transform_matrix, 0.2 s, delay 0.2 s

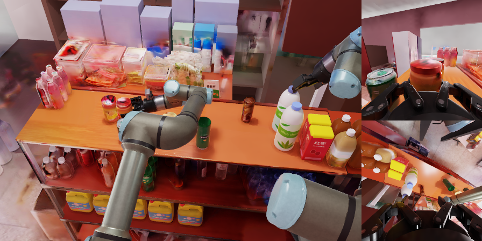R 373 -352 415, 46 5 -89, -2 100 4, 88. L 815 281 83, 17 97 -17, 98 -17 0, 72. Camera -331 309 1094, 69 -20 -70, -28 -96 0
right matrix: -0.886 -0.020 0.463 0.373 0.001 0.999 0.046 -0.352 -0.464 0.041 -0.885 0.415; gripper: 0.088
left matrix: 0.032 0.985 0.170 0.815 0.168 -0.173 0.970 0.281 0.985 -0.002 -0.171 0.083; gripper: 0.072

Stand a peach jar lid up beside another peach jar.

left matrix: 0.036 0.985 0.167 0.814 0.166 -0.171 0.971 0.282 0.986 -0.007 -0.169 0.075; gripper: 0.031
